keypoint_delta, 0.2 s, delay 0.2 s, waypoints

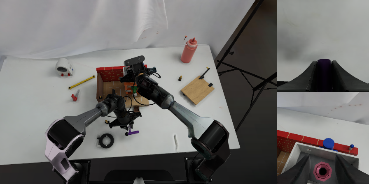R -24 678 434, -25 63 74, 95 -1 32, 35. L -55 874 209, 22 94 -27, 93 -13 33, 18. Camera 940, -1 91 42, 100 1 0

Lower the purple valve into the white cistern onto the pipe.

R501500500494502498503502501 L498464521526490534562494542
